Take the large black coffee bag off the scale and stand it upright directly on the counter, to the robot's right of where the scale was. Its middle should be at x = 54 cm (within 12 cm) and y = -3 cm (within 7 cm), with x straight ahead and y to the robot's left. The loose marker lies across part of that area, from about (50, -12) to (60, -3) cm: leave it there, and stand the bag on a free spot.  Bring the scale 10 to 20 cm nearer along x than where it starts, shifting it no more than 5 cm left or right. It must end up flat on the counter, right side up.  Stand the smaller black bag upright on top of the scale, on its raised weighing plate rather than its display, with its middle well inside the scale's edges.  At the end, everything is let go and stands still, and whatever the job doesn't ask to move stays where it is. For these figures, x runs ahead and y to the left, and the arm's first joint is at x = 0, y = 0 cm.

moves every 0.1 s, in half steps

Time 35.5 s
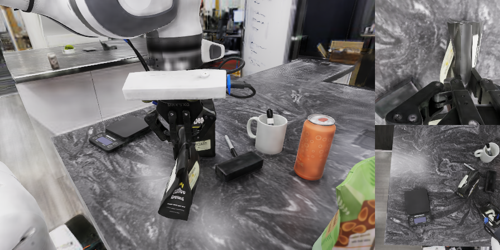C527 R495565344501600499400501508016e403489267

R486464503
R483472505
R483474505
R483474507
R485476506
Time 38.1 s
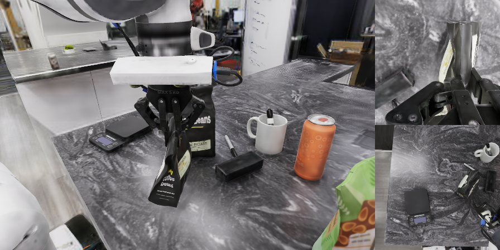C527 R490561348499600501400498508016e402489266

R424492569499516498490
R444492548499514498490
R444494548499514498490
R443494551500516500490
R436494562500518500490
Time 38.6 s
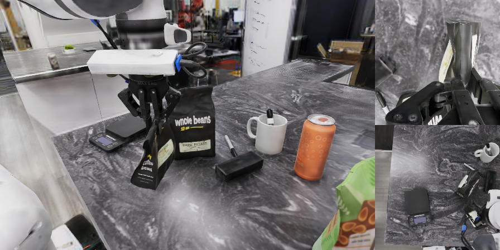C527 R478559360498600501401498516016e403489267

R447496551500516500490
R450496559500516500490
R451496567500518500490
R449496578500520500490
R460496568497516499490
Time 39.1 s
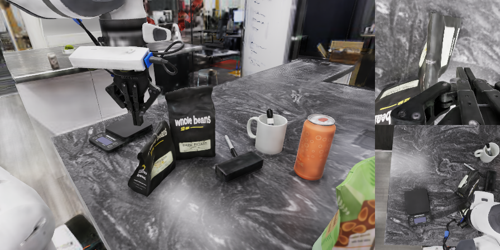C527 R467559371497600502403497524002e403488269

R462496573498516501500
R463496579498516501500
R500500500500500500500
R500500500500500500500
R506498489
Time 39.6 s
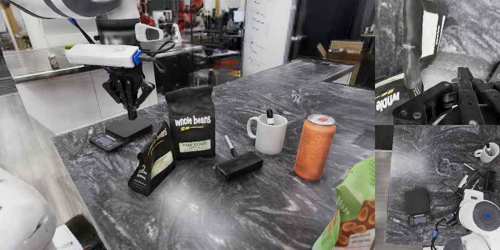C527 R463559377496600502404496528000e405485272

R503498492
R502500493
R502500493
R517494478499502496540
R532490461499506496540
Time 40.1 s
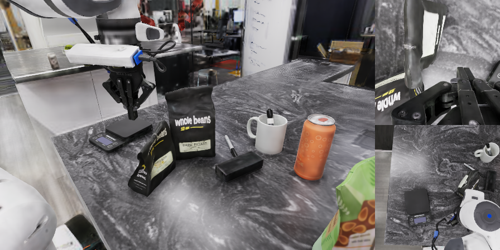C527 R464559377496600503404496528007e405486272

R547492449496508495540
R555498439495510493540
R552502441493508494540
R545506446493506494540
R537508451493504494540
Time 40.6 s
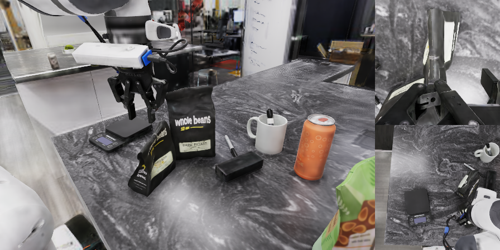C527 R471558371497600503406497534052e403487271

R528506461493502494538
R525506464493502494531
R523506465493502494522
R523508465495502493513
R525508464495502493500
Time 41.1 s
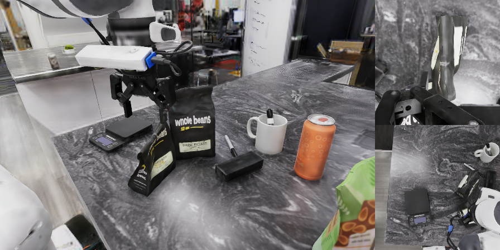C527 R473559368498600502406498535088e403487270

R525508464495502493500
R524506469496502495500
R519506473496500495500
R517504478496500495500
R513504480496498495500
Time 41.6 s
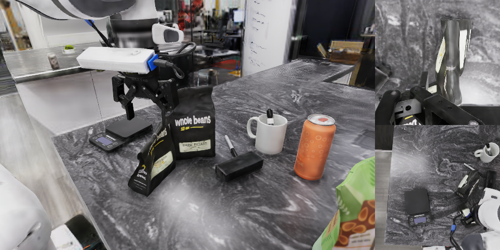C527 R475560366498600501407498537088e402487270

R514504481496498495500
R514504481496498495500
R510502483
R506500489
R502500495
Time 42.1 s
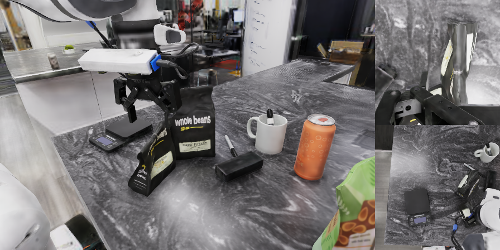C527 R477560364500600500407500536088e401488270

hold
hold
hold
hold
hold
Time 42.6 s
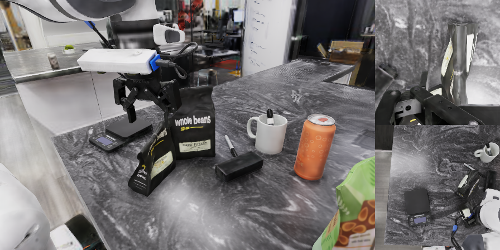C527 R476560364501600500406501535088e401488270

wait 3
R499516503
R500534504
R498550507
R500560511500502500500
R501552513
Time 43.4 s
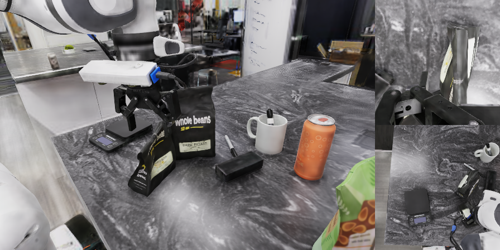C527 R476566363500600499406500535088e401488270

R503542514
R505532513
R505526513
R504518511504504499460
R504512511504504499460
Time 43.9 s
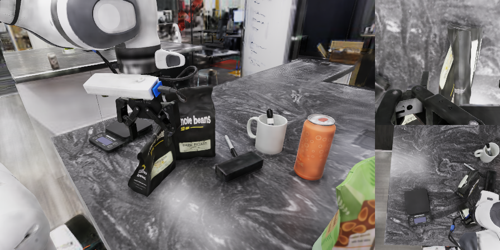C527 R475571364500600498406500535086e401487271

R504506511504504499460
R504504511504504499460
R504502511504504499460
R504502509504504499460
R503502507502504499460
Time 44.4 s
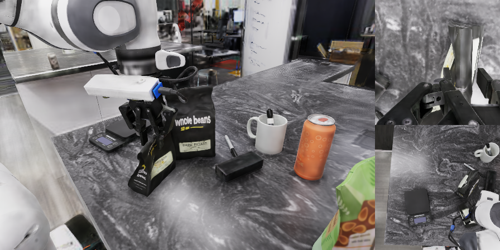C527 R476572364500600499406501535038e401487271

R500502506500504500463
R500502504500502500472
R500502504500502500481
R500502504501500502483
R499502503501500502483
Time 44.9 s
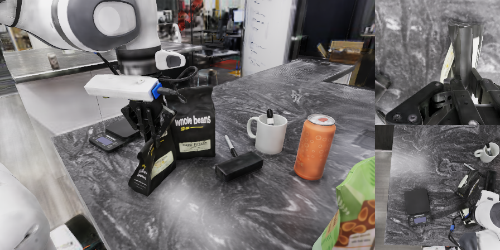C527 R476572365501600500407501537017e401487272

R499502503501500502483
R499502503
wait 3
R499478503
R499454503
R499436503
R496422500
R493432498
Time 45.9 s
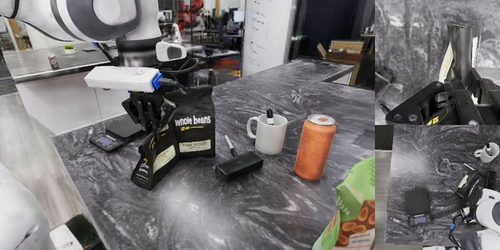C527 R477567365501600500407501537016e401487272

R492448497
R490466496
R487474494
R487476494
R487476494
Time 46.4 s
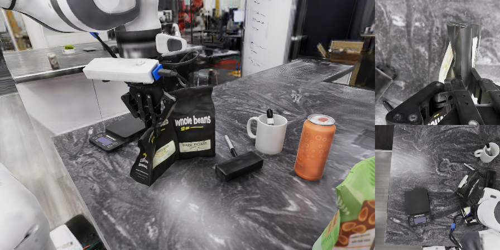C527 R477564365501600500407501537016e401487272

R490478496
R492484497
R493490498
R496496500
hold
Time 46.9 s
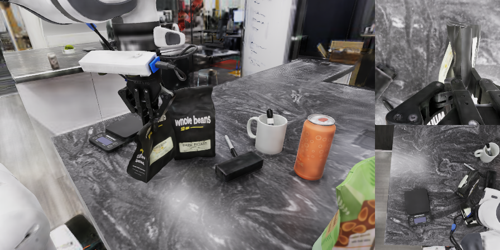C527 R476561365500600500407500537015e401487271

hold
R500504500
R500504500
R500504500
R500504500
R500504500
R500504500
R500504500
R481502507
R462500517500504500490
R441498534
R425496543500508500490
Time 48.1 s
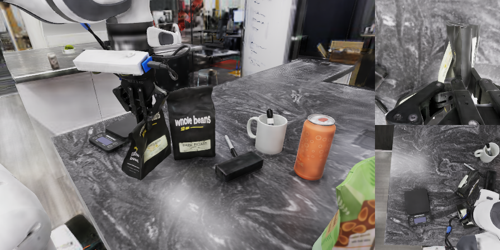C527 R471561369499600500407499537015e401487271

R425494545500510500490
R427494550500512500490
R434492556500512500490
R436490562500512500490
R446490575500512500490
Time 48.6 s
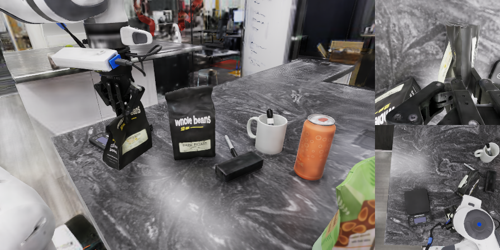C527 R458561377498600500409498541015e401487271

R454490589501512502490
R461492597501512502490
R472494608501512502490
R479494614501512502490
R483496614501512502490
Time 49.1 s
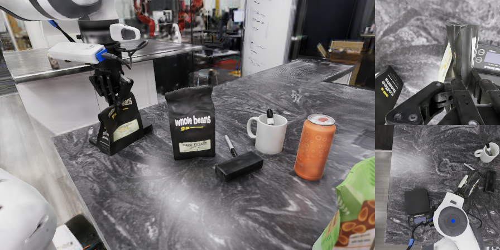C527 R448560392498600502411497546015e405482280

R488496617501512502490
R492496620501510502490
R494496621501510502490
R494498621501510504490
R496500615501510504490
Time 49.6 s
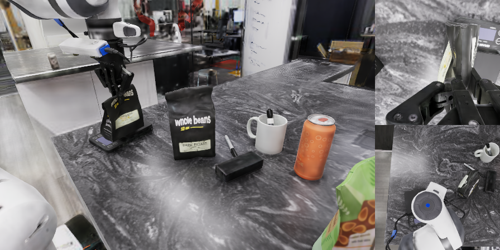C527 R445560408497600502413496549015e411477292

R499500606501510504490
R501500579501508502490
R505502567500508500490
R506504558500508500490
R509506555501508497490
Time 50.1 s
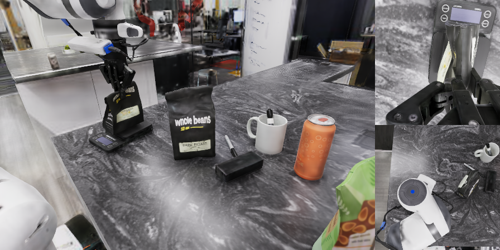C527 R443561421494600502415494552015e417475304

R511506549501506497490
R514504540501504497490
R515506533
R517510528500504496490
R517512526502504495490
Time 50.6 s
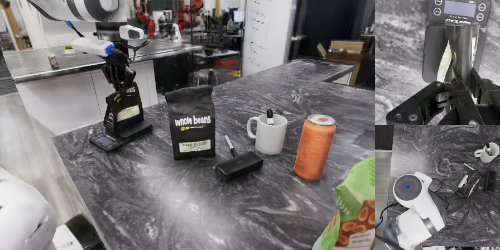C527 R442562425493600503415493553015e419475308

R517516526502504495490
R516514524502504495490
R516512519500504496490
R517508517500504494490
R517504515500504494490
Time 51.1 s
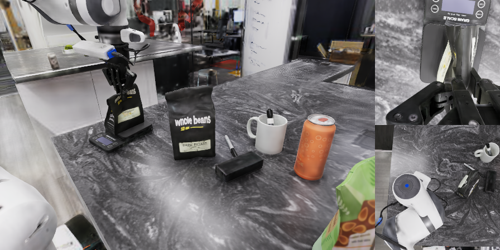C527 R442564427493600503416492553015e420475310

R519502514502504493490
R519502514502504493490
R520502513502504493490
R517502510
R514500507
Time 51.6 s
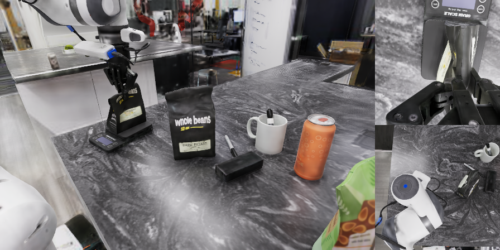C527 R443564428495600504416494555014e420475310

R510500504
R507502502
hold
hold
hold
hold
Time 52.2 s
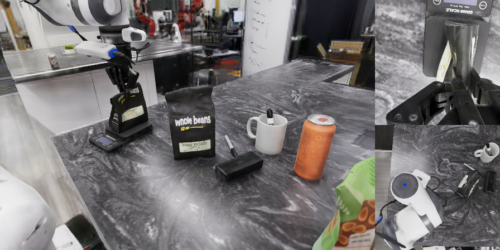C527 R444564429496600504417495555014e420475311

R499502498498500501526
R499502498498500501526
R499502498498500501526
R497502499499500503516
R497498499501500502507
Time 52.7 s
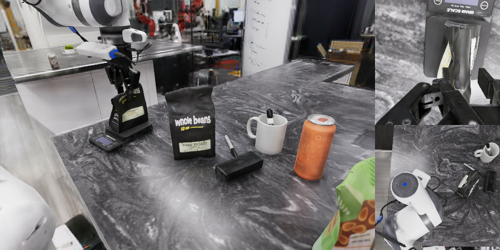C527 R445565429496600503417495555040e420475311

R497496499
R497494499
R497494499
R497494499
R497496499
R497496497
R497496497
R497482497500500500510
R497466497497500499510
R497438497497500497526
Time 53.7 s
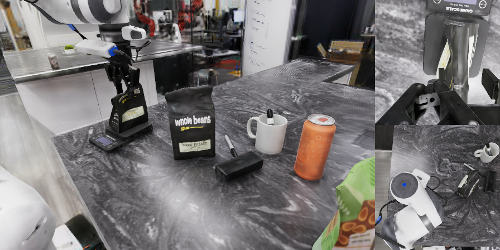C527 R445563429496600504417495555050e420475311

R498416494494500496517
R500406496493500494531
R504404494491500493522
R507424495491500493520
R509442496491502493510
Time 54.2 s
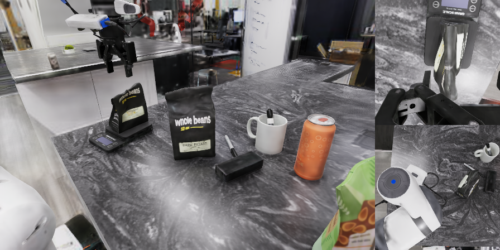C527 R443547429497600503416496554082e419475309

R510470498493502494506
R510490498493502494500
R508502499494500496500
R508506499494500496500
R508506499494500496500
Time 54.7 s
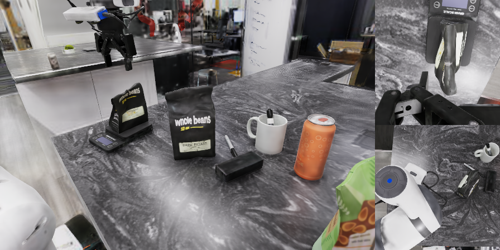C527 R443543428499600502416498555088e419475309

R508506499494500496500
R507504502494500496500
R503502503
R501500504
hold
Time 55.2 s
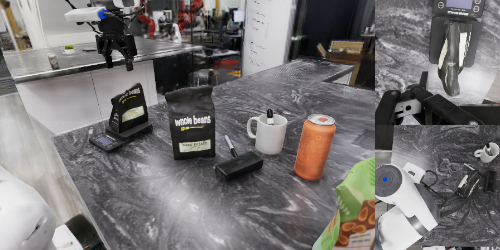C527 R444543428501600499416501554088e420475311

hold
hold
hold
hold
hold
